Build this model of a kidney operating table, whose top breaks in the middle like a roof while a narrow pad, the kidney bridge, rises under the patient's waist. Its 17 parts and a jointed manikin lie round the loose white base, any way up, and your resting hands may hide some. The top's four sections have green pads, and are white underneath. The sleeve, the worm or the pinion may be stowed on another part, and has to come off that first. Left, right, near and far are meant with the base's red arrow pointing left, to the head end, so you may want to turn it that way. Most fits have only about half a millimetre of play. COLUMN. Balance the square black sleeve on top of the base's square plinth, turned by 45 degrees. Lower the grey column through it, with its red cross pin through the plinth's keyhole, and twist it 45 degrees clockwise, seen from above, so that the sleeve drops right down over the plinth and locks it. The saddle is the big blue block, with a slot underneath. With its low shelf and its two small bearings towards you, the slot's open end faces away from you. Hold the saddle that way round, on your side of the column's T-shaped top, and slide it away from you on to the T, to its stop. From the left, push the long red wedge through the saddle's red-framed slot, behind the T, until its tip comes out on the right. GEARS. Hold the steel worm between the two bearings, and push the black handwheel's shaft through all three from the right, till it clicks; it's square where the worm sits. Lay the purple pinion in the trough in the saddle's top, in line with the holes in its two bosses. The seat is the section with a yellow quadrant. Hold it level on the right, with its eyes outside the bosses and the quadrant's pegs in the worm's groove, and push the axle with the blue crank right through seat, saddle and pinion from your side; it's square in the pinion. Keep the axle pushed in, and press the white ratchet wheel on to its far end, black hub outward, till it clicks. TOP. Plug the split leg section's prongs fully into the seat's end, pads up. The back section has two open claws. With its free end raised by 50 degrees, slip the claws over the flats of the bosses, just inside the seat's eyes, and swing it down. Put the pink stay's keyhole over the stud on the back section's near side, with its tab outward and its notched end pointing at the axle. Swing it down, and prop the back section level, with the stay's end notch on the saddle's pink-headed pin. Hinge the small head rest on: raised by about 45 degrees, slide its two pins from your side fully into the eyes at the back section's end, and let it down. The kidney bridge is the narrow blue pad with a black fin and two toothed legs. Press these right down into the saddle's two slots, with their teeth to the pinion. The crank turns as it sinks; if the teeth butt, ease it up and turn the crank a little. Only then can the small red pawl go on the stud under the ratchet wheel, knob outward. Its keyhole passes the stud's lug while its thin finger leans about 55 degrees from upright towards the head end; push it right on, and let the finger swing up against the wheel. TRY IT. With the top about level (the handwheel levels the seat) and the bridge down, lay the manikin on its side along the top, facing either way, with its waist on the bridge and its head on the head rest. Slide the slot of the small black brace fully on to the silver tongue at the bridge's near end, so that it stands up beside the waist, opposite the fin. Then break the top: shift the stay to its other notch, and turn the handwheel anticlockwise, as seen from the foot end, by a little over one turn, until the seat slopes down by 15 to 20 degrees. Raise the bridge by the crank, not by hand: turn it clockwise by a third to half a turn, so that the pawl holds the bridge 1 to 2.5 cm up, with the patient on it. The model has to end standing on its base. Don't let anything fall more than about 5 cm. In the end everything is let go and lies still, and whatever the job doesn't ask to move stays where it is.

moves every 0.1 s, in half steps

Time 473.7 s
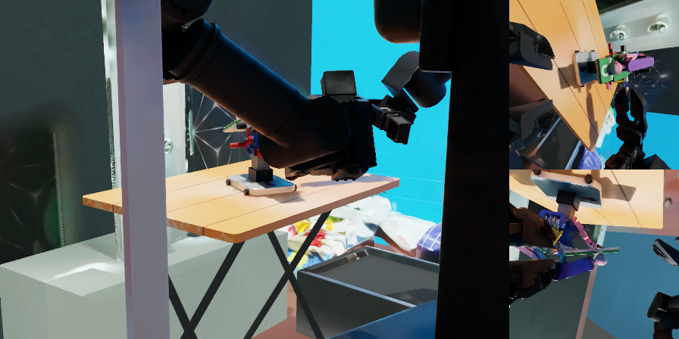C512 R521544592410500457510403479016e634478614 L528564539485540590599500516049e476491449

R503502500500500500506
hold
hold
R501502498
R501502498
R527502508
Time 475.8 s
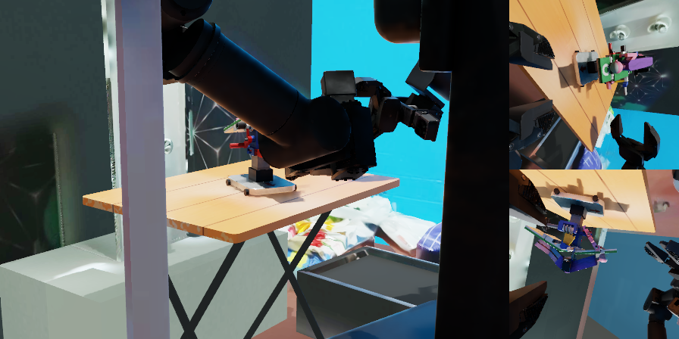C512 R539543601409499458511403478082e642472613 L528564539485540590599500516049e476491449

R508506499
R505506497
R505506497
R504504498
hold
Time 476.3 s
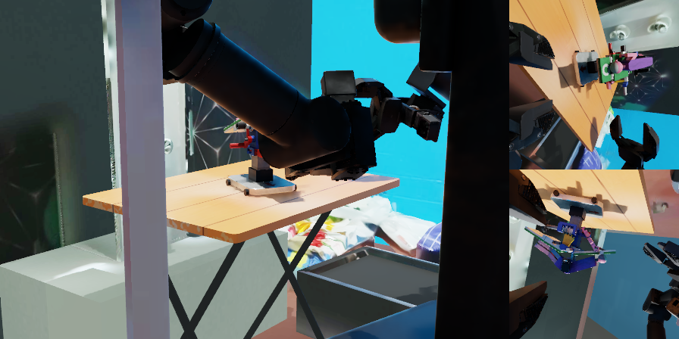C512 R540544600409500458510403478082e642472613 L528564539485540590599500516049e476491449

hold
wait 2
L489464520504496501487
L480428541506492502487
L471412559510490503490
L466416565513488503500
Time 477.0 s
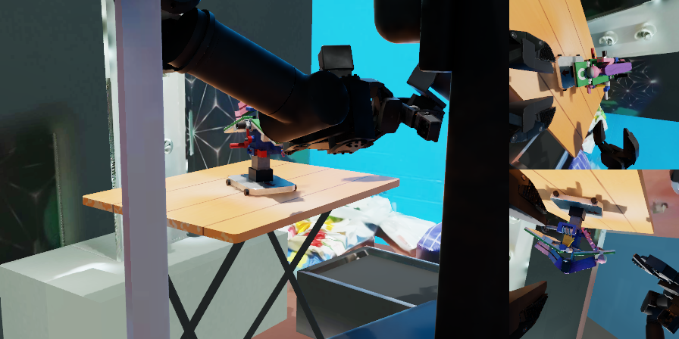C512 R540544600409500458510403478082e642472613 L524552546480536591598500522037e473489450

L462424570512486504500
L461428574513484506500
L460432578515484504500e506518518
L462436580515484504500e511522522
L468460562513488503500
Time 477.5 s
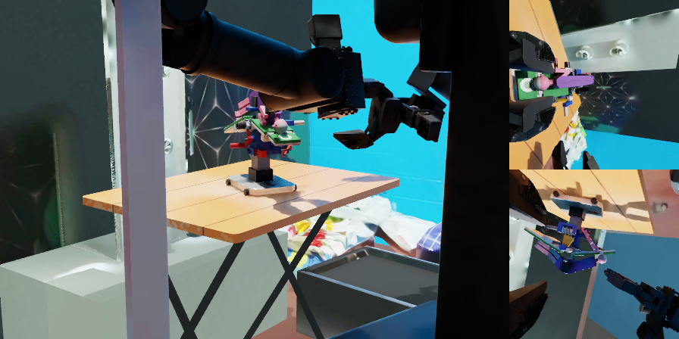C512 R540544600409500458510403478082e642472613 L515536564466525591594501534037e473491454

L479482545509492502500
L482496532506494502500
L486494527504494501500
L487496520504496501500
L491496518503496503500
